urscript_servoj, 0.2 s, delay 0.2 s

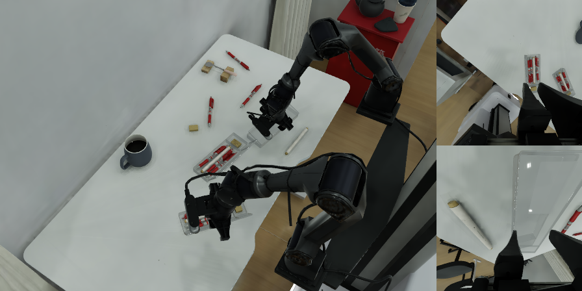R joints 38 136 -59 -44 35 6, 285 -185 44, 12 -40 -91, 94 -25 23, 66. L joints 8 76 -30 2 33 -39, 233 338 217, 25 3 -97, 67 -72 15, 24. Camera -26 742 1232, 30 -50 -82, -86 -51 0
servoj([0.6650, 2.3674, -1.0295, -0.7628, 0.6110, 0.1019]) # right
rq_move(86) # right
servoj([0.1440, 1.3227, -0.5312, 0.0370, 0.5673, -0.6858]) # left
rq_move(194) # left

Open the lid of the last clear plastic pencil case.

servoj([0.8140, 2.3843, -0.8685, -1.3537, 0.7293, 0.9158]) # right
rq_move(100) # right
rq_move(193) # left
